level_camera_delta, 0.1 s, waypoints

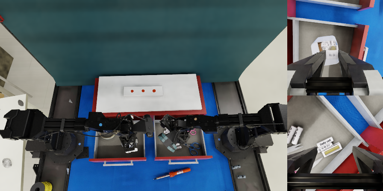R 118 873 189, -33 94 1, -70 -25 67, 61. L -46 802 152, 26 96 -1, 15 -5 -99, 19. Camera 1012, 0 91 41, 100 0 0

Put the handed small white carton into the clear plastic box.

R509518508503485483501 L483509504498495519487
